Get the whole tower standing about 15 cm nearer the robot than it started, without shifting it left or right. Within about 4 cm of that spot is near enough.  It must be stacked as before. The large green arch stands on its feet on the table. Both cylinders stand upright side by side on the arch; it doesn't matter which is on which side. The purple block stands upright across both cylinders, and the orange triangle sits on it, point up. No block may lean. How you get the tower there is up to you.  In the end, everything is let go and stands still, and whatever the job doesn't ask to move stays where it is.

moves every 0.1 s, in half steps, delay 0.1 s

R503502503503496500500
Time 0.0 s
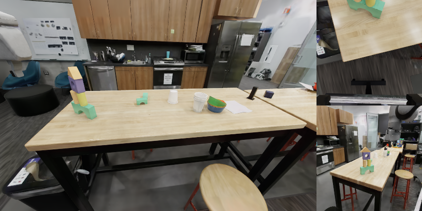C530 R392534334501600499600499491078e383448219

R504504505505494503500
R517512514514482507500
R529522522520472512500
R544538531524466516500
R549550537525462518500
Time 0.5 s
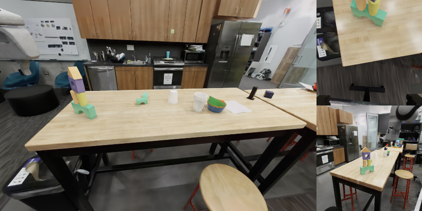C530 R395533338499600507600501500078e384448220

R549560545525460521500
R545564554525460521500
R544566559524460519500
R543566563523460518500
R542564566523460518500
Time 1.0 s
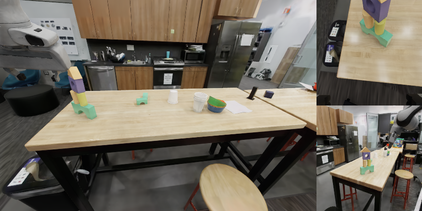C530 R406541345484595525596509527078e393446226

R545560572523460515500
R547556575524462514500
R550556578523462512500
R548556580525462511500
R550554581523462509500
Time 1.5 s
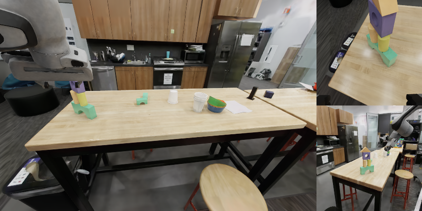C530 R414550356464586536584513553078e404444243

R547554581522460508500
R547550581522460505500
R540536566516470497500
R531528550504482486500
R524534548504480489500
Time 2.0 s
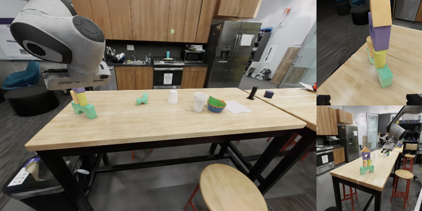C530 R421556366446573542569511571078e397444269

R517534548509478498500
R524536545514476504500
R529536531508484501500
R526536528507486502500
R516532528507486502500
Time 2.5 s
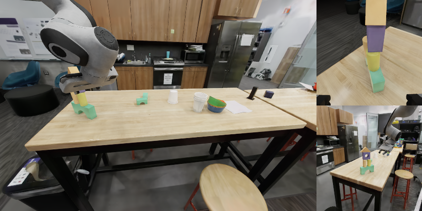C530 R424559373442571540561506579078e386449287

R512526529508486504500
R512524529508486504500
R513524525508488504500
R512526524508488504500
R511526522508488504500
